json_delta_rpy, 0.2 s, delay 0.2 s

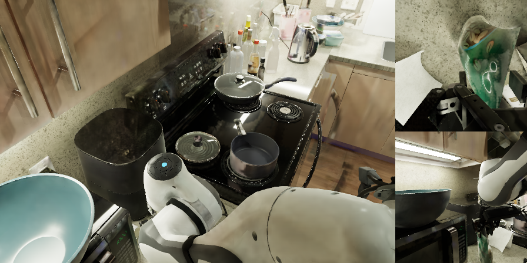R 478 144 176, 19 -12 -97, 35 93 -4, 57. Camera 110 444 923, 49 -59 -64, -77 -64 0

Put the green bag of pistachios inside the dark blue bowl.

{"arm": {"position": {"x": 0.2, "y": 0.1, "z": -1.2}, "rotation": {"roll": 0.0, "pitch": -0.1, "yaw": -0.2}, "grip": 0.64}}
